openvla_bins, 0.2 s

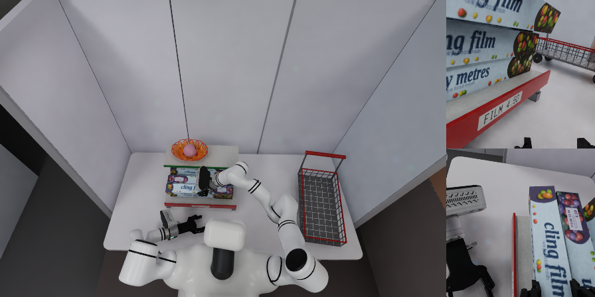R -112 193 1228, -51 32 80, 4 -92 39, 38. L -106 376 1310, 85 -11 51, 46 61 -64, 62. Camera 1329, 3 -57 -82

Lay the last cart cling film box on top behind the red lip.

128 118 135 124 127 128 110 128 128 128 128 128 128 255
